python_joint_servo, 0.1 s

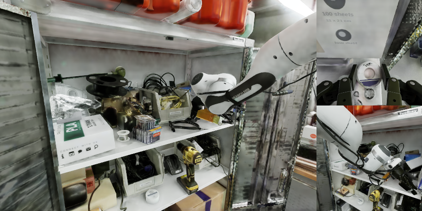R joints -18 34 13 -85 -63 114 107, 710 -275 14, 5 -74 -67, -100 -7 0, 44. Camera 162 448 275, 86 -45 -22, -46 -89 1
arm.servo_j([-0.319, 0.591, 0.219, -1.480, -1.093, 1.988, 1.869])
arm.gripper.move(0.044)

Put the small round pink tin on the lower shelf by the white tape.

arm.servo_j([-0.318, 0.579, 0.222, -1.483, -1.088, 1.981, 1.862])
arm.gripper.move(0.004)
